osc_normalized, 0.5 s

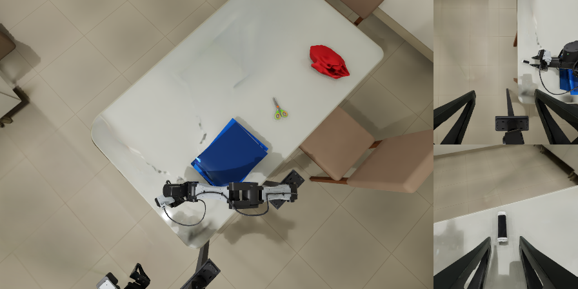R 392 163 39, 19 72 -67, 96 -27 -2, 46. L 272 352 353, 47 0 -88, 1 -100 1, 97. Camera 313 -114 1086, 10 -10 -99, -70 -71 0

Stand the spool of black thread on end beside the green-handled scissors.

[0.001, 0.004, -0.004, 0.000, 0.000, 0.000, 0.07, 0.000, 0.000, 0.000, 0.000, 0.000, 0.000, -1.00]
